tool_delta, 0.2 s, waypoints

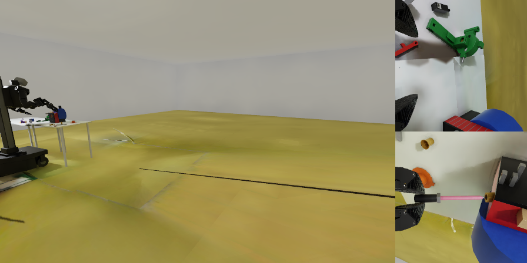R -2465 336 3270, 39 72 57, 7 -64 76, 14. L -3015 415 3352, 40 56 72, 87 1 -49, 92. Camera 562, 0 21 98, 100 0 0

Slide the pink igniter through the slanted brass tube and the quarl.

R505500502500500500486
